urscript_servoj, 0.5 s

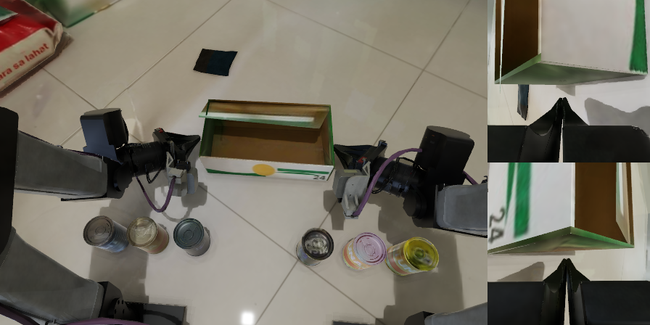R joints -7 101 26 33 -60 -99, 351 -144 49, 48 81 -33, 56 1 83, 0. L joints 9 102 28 30 60 102, 359 154 46, 49 -80 -35, -56 2 -83, 0. Camera 50 4 577, 44 7 -90, 8 -100 -4
servoj([-0.1268, 1.7639, 0.4533, 0.5841, -1.0461, -1.7343]) # right
rq_move(255) # right
servoj([0.1485, 1.7824, 0.4973, 0.5191, 1.0504, 1.7743]) # left
rq_move(255) # left

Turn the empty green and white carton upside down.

servoj([-0.0394, 1.7967, 0.4163, 0.7142, -0.9305, -1.6006]) # right
servoj([0.0621, 1.8094, 0.4534, 0.6598, 0.9635, 1.6251]) # left
